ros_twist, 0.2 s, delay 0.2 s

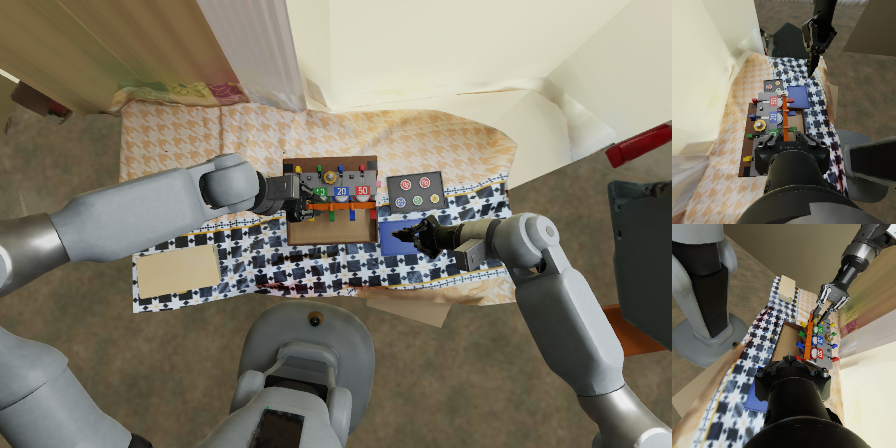R 456 -161 218, 0 66 -75, 83 42 37, 2. L 490 18 208, 10 -50 -86, -98 -19 -1, 23. Camera 364 -40 1082, 10 2 -99, 18 -98 0

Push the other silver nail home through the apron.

right_twist: {linear: {x: 0.090, y: 0.062, z: 0.002}, angular: {x: 0.71, y: 0.63, z: -0.65}}
right_gripper: {position: 0.000}
left_twist: {linear: {x: 0.000, y: 0.000, z: 0.000}, angular: {x: 0.00, y: 0.00, z: 0.00}}
left_gripper: {position: 0.022}
